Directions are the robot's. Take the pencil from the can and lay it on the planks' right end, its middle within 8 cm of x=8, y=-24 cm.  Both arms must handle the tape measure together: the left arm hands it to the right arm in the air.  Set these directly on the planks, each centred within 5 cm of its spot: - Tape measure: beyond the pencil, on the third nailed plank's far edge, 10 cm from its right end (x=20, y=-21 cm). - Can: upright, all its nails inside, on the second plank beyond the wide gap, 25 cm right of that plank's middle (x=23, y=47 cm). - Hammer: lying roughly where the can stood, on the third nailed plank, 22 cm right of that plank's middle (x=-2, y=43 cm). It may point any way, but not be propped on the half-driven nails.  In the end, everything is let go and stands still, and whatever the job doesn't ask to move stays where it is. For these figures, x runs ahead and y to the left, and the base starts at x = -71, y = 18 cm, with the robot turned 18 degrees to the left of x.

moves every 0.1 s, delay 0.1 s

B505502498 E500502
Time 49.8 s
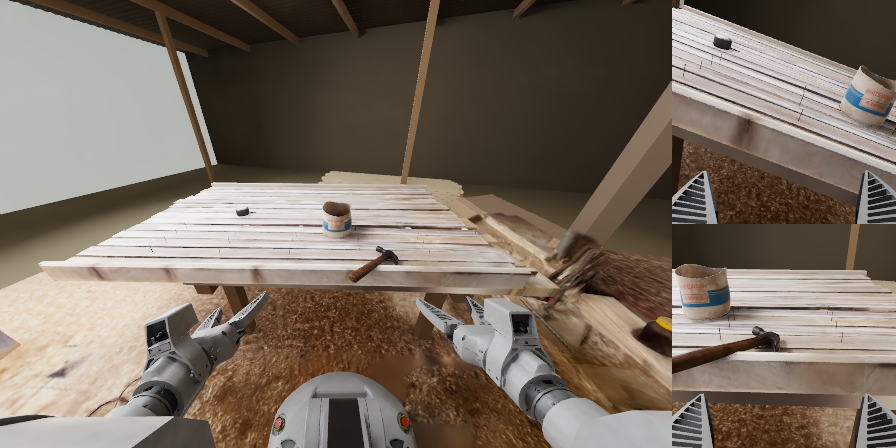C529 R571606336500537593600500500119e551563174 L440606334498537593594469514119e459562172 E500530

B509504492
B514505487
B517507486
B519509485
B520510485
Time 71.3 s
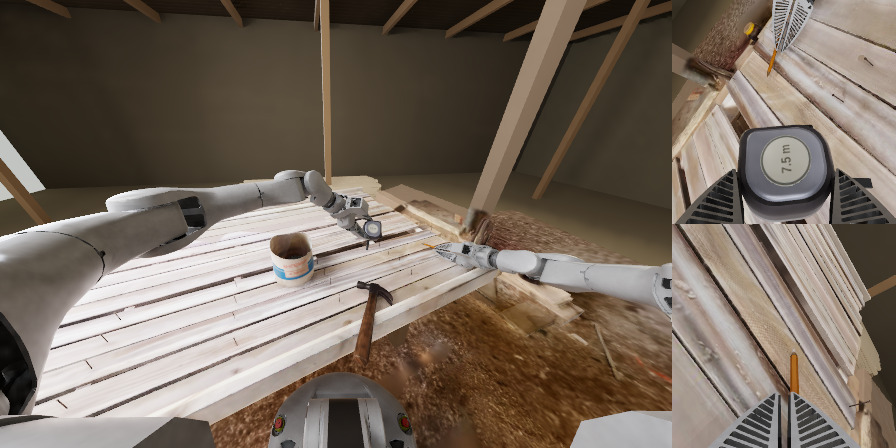C529 R615630428474546585536423553006e619556282 L532596418564566540481563425075e421524323 E500530

L500498502
L500498502
L500498502
L500498502
L500498502
L499498501
L499499501
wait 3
R500500501500500500514
R500500501500500500507
R500499500500500500505
R500499500
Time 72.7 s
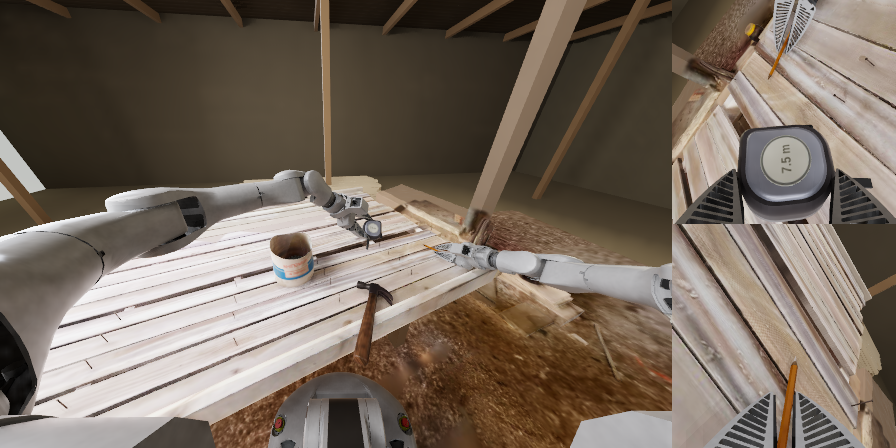C529 R615631428474547584536423553014e619556282 L532596419564566540481564425075e421524323 E500530

hold
hold
R501497501
R501495500
R501481498
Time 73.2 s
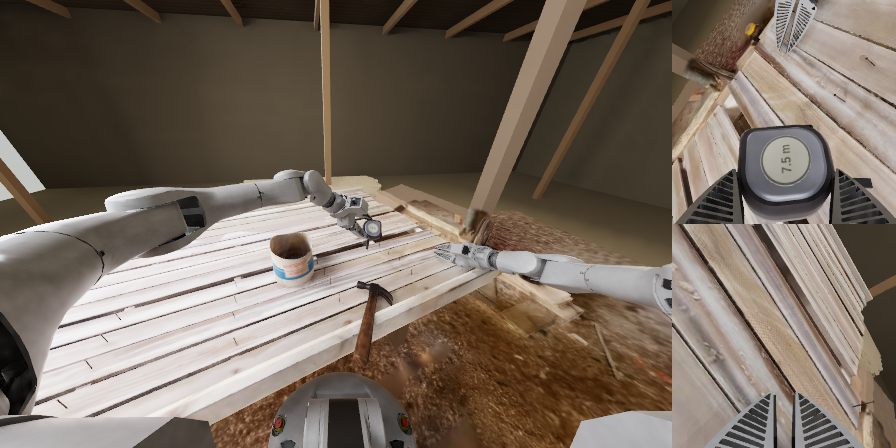C529 R615631427473547584536424554013e619555281 L532596419564566540481564425075e421524323 E500530

R501467497500499500500
R493460495500496502500
R484459494500494504500
R468467491499490507500
R457475489499487508500
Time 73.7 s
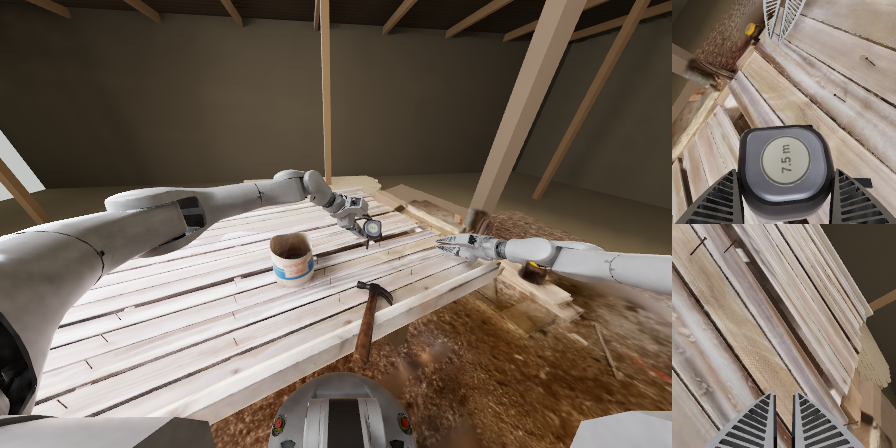C529 R609618423465548581536427558013e624549277 L532596419564566540481564425075e421524323 E500530

R448473486500484509500
R442468483500483509500
R442463481501483509500
R443461480501483509500e496505506
R448463481501484508500e495506508
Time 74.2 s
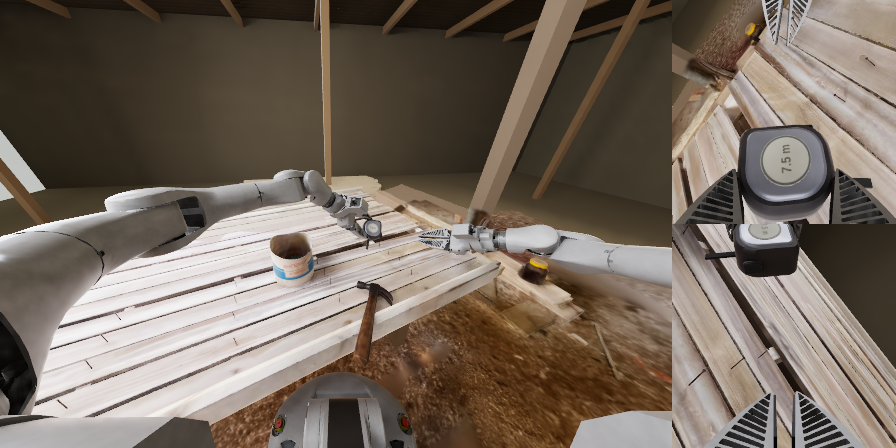C529 R582602415437541567529433568013e623549279 L532596419564566540481564425075e421524323 E500530

R453479477499486507500
R461480482499488506500
R468478487500490505500
R479482493501493503500
R486486497501496502500
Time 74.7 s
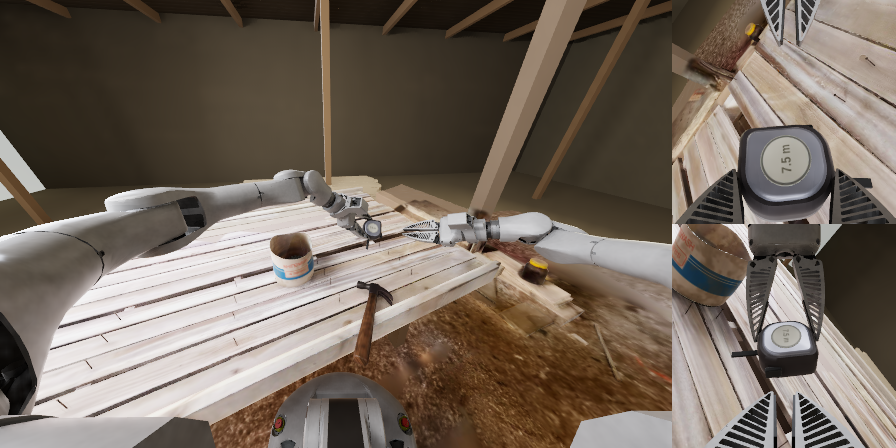C529 R562592405421534551521437575013e621550282 L532596419564566540481564425075e421524323 E500530

R493491500
R497494501
R499497501
R500497502
R501498502
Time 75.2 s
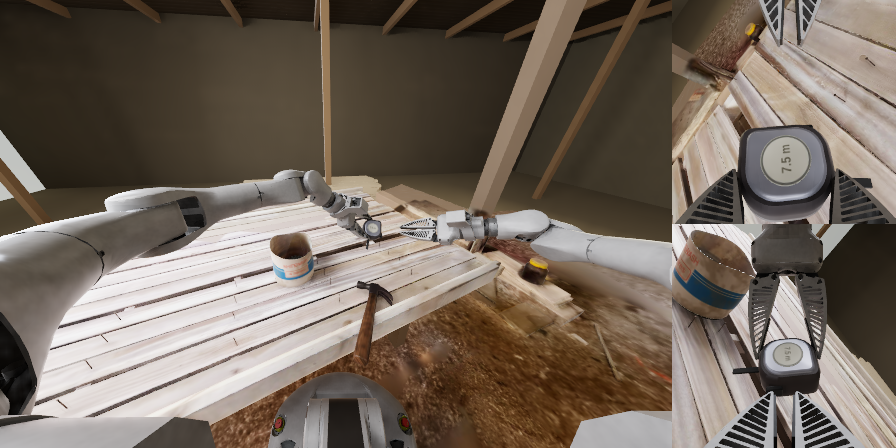C529 R559589404419532549520437575013e621550283 L532596419564566540481564425075e421524323 E500530

R501498502
R500498502
R500498502
R500498502
R501498501
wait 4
R500500500500500500540
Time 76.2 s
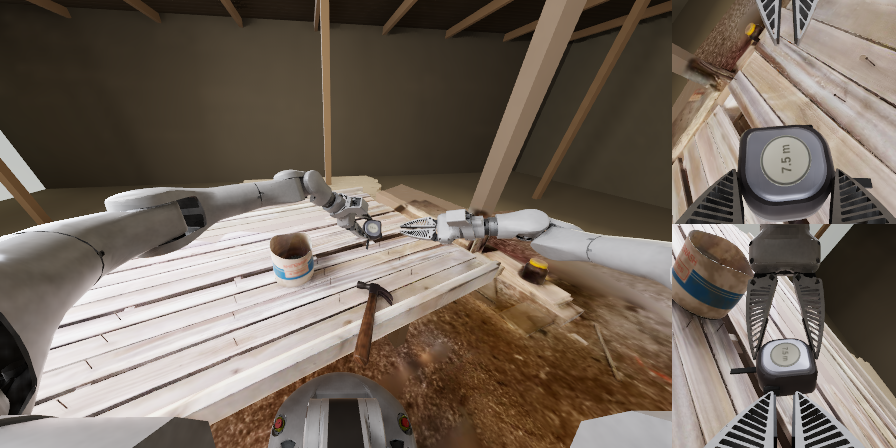C529 R560589405419532549520437575013e621550283 L532596419564566540481564425075e421524323 E500530

R500500500500500500540
R500500500500500500540
R500500500500500500540
R500500500500500500540
R500500500500500500540
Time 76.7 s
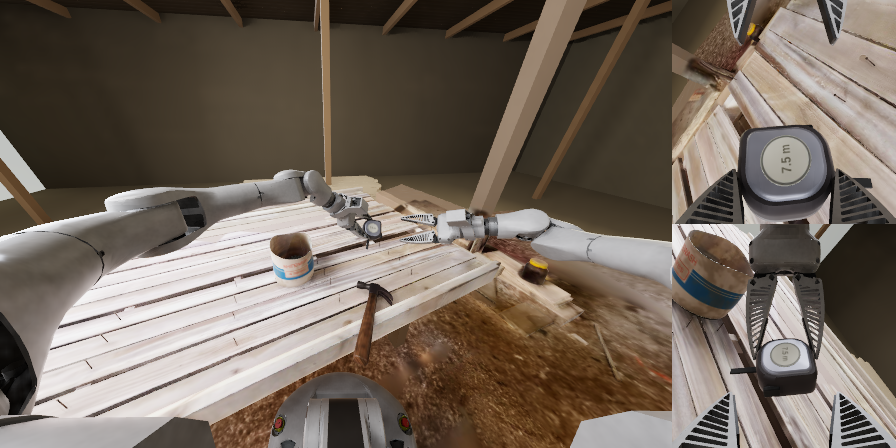C529 R560589405419532549520437575084e621550283 L532596419564566540481564425075e421524323 E500530

R500500500500500500528
R500500500500500500514
hold
hold
hold
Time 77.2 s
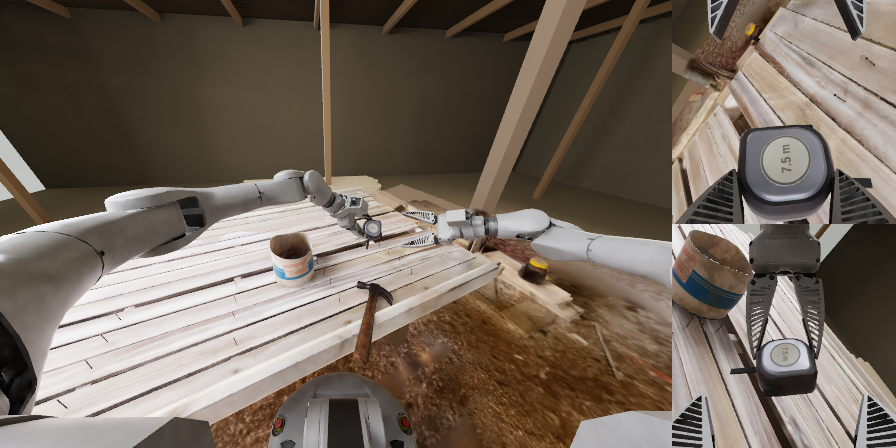C529 R559589405419532549520437575118e620550284 L532596419564566540481564425075e421524323 E500530

hold
R498501502
R496502503
R485505510
R475508517
R466511521
R463513523
R467512519
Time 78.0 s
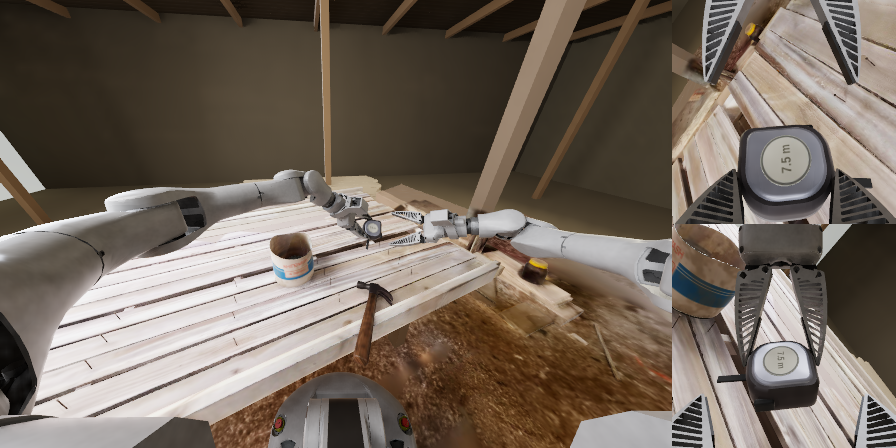C529 R549592412419532550520436574118e616552289 L532596419564566540481564425075e421524323 E500530

R473510514
R482508509
R487507506e490509507
R492506504e492508505
R493511499
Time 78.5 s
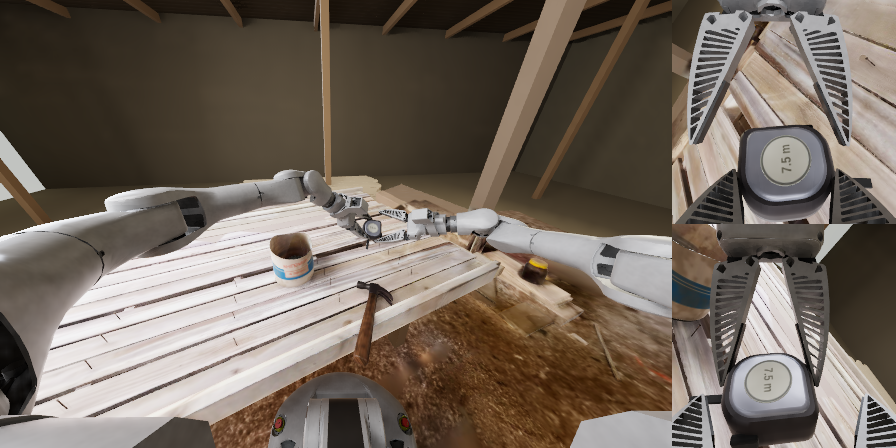C529 R539594419419531550521436574118e610555295 L532596419564566540481564425075e421524323 E500530

R496509498
R498506498
R500505498
R500505498
R500505498
R500505498
R500505498
R500505498
R499505498
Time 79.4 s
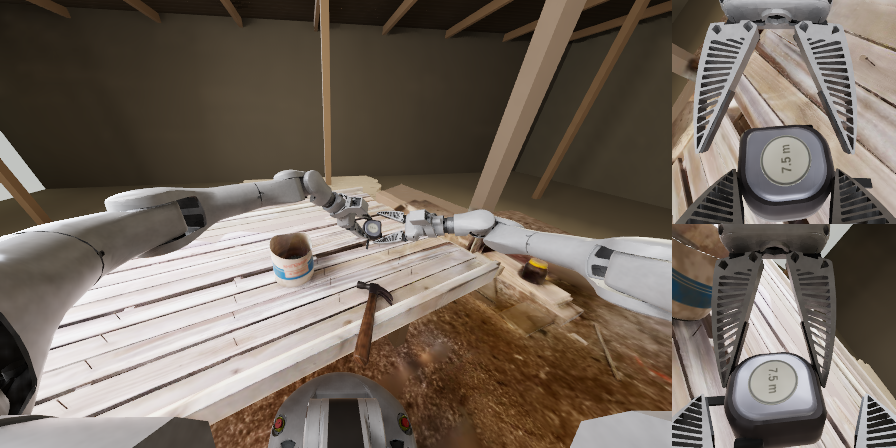C529 R538595419419532549520436574118e609556296 L532596419564566540481564425075e421524323 E500530

R499503498
R499502499
R500502499
R500502499
R500502499
R500502499
R499502498
R499502498
R500502499
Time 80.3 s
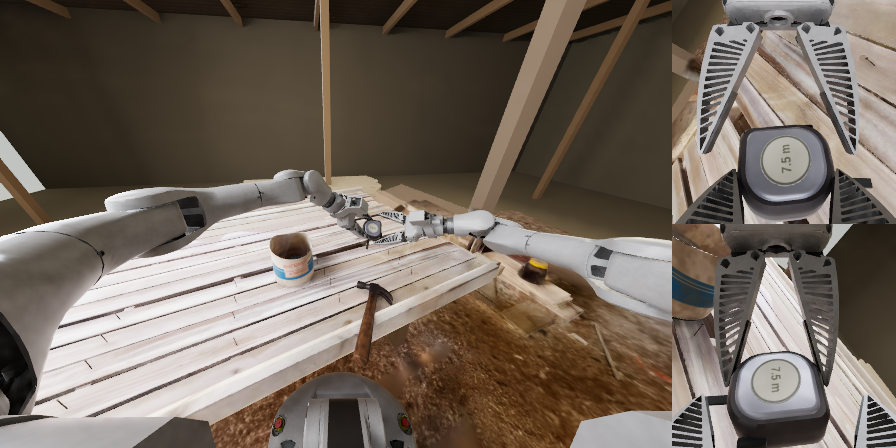C529 R538596419419532549520436574118e609557296 L532596419564566540481564425075e421524323 E500530

R500502499
R500502499
R500502499
R500502499
R499502499
R499502499500499500493
R499502499500499500493
R499501498500500500486
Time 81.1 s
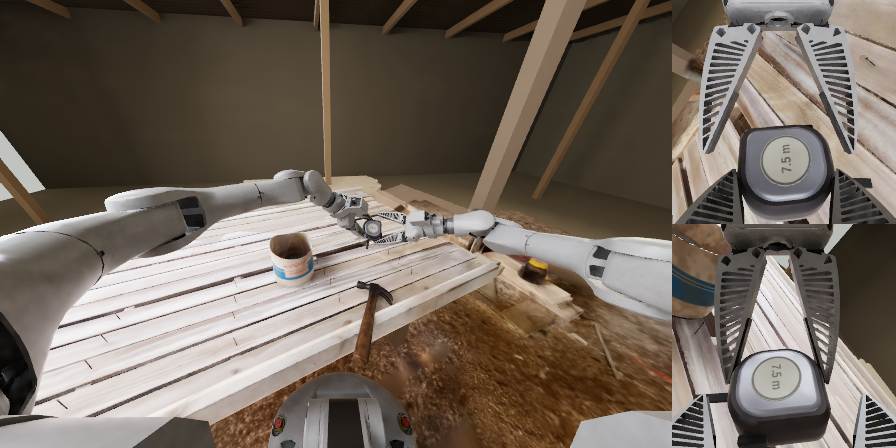C529 R538596419419532549520436575114e609557296 L532596419564566540481564425075e421524323 E500530

R499500498500500501486
R501501499499500500486
R500501499499500500486
R499500500500500500486
R500499501500500500486
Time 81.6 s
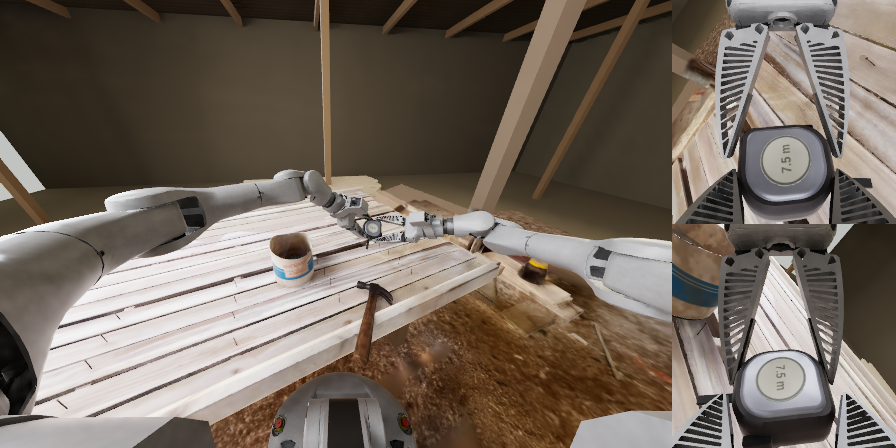C529 R538597419419532549520437575084e609557296 L532596419564566540481564425075e421524323 E500530

R500499501500500500486
R500499500500500500486
R500499500500500500493
R500499500500500500493
R500499500500500500493
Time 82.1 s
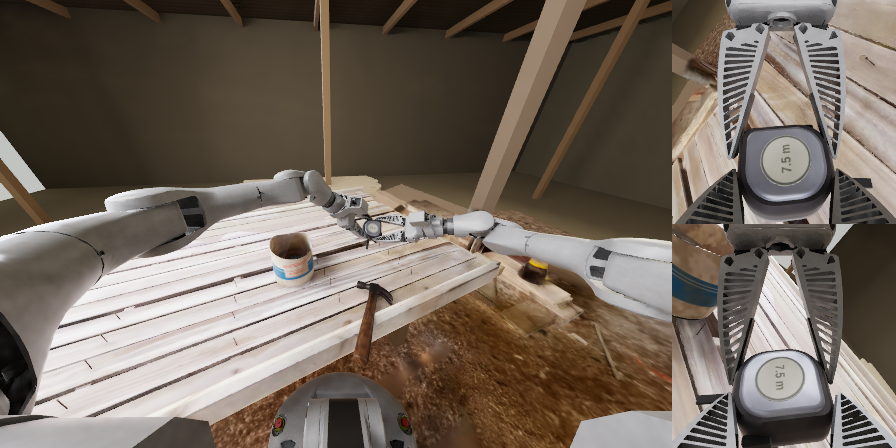C529 R538597419419532549520437575079e609557296 L532596419564566540481564425075e421524323 E500530

hold
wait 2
L500500500500500500528
L500500500500500500528
L500500500500500500526
L500500500500500500506
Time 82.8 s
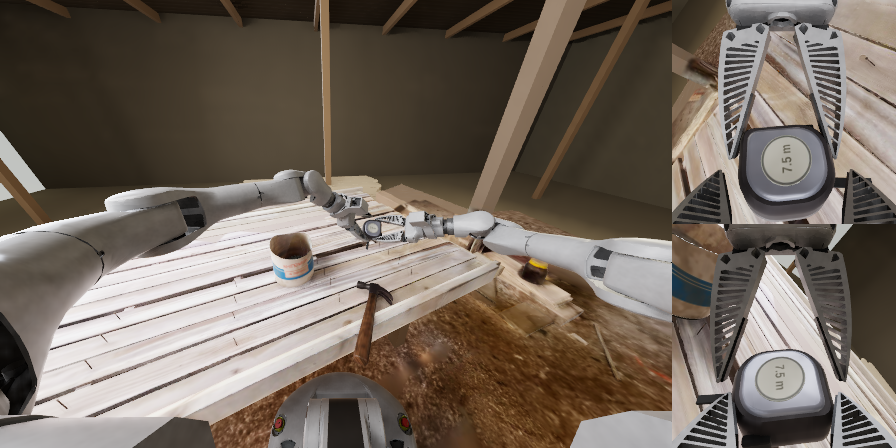C529 R538597419419533549520437575079e609557296 L532596419564566540481564425098e420524323 E500530

hold
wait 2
R502499499 L499499499
R504498498 L498498499
R515494493 L493493496
R526492488499501501490 L489489493
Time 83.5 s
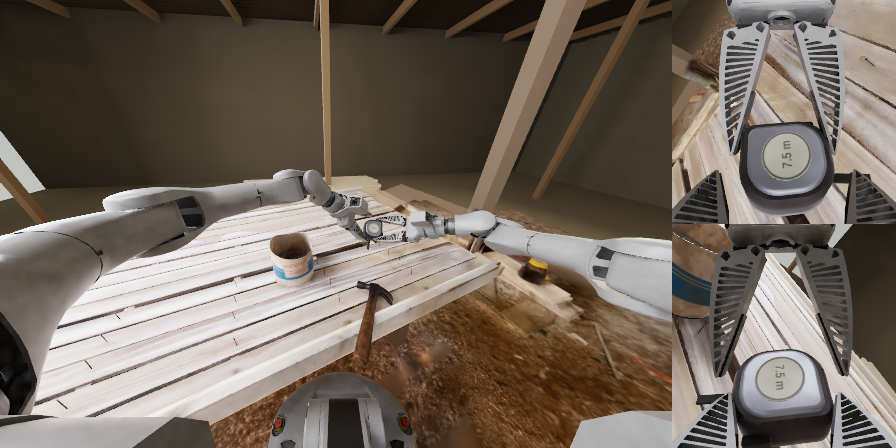C529 R540596418419533549520437575079e610556295 L532595418564566540481564426101e419523322 E500530

R532498498497507503490 L481484488
R532506508495511504490 L475480485498499500500
R534518521491517505490 L467480480496496497500
R535524531488521507490 L462482476494494494500
R539528533487524508490 L458493474491490492500
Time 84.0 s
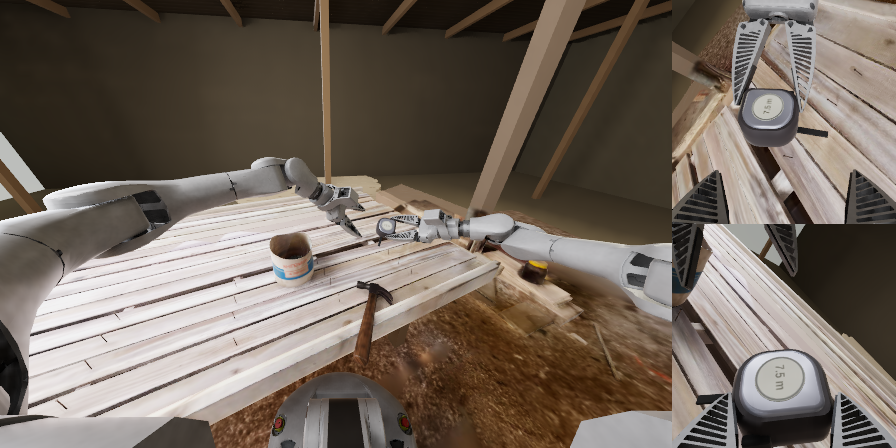C529 R555597423427532560538446575079e615555289 L522584411565565540485563424101e407520315 E500530

R541528534487525508490 L458502473489488490500
R543527531486526508490e500507495 L458508472487486490500e463513464
R544523529487526509490e498507497 L457509473486485491500e467511463
R544524523487526509490 L458515472484484493500
R545521522487526508490 L459513475484484494500
